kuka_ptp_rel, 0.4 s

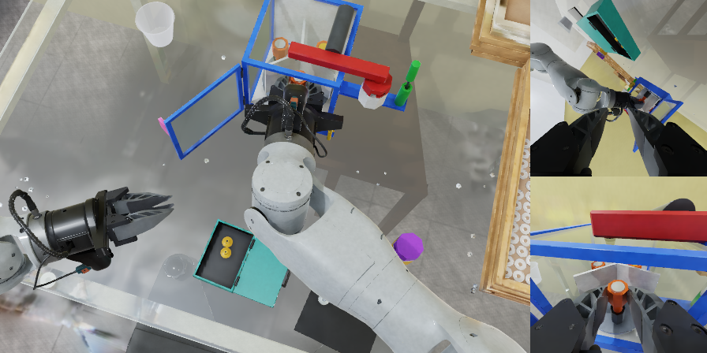R joints -55 -72 20 -88 55 7 -55, 548 35 97, 93 15 -34, 16 -99 0, 26. L joints 66 -10 0 -102 82 37 47, 285 168 109, 58 -82 -3, 63 47 -62, 29. Camera 123 -42 834, 32 10 -94, 30 -95 0

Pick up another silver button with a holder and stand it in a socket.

R: PTP_REL {A1 0.17, A2 -0.97, A3 -0.03, A4 0.67, A5 -0.17, A6 0.22, A7 -0.28}
R: GRIP(0.0)
L: GRIP(30.3)
